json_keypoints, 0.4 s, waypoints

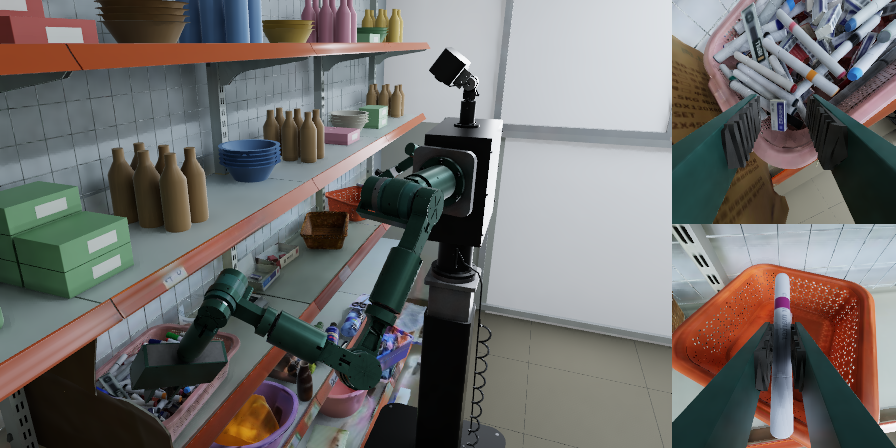R 460 -758 139, 79 -9 -61, -11 -99 0, 15. L 401 772 125, 59 -11 -80, -55 -78 -30, 36. Camera -225 1396 779, 35 -87 -34, -93 -37 0
{"right": {"points": [364.7, -747.5, 211.2, 461.6, -740.9, 138.6, 457.7, -775.4, 138.5]}, "left": {"points": [329.9, 785.4, 221.0, 385.6, 749.6, 117.0, 416.5, 793.7, 133.7]}}

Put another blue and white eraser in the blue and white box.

{"right": {"points": [406.8, -745.1, 181.3, 507.3, -744.0, 115.0, 504.9, -763.8, 114.0]}, "left": {"points": [349.8, 791.9, 183.6, 402.8, 761.3, 76.5, 434.3, 804.9, 94.7]}}
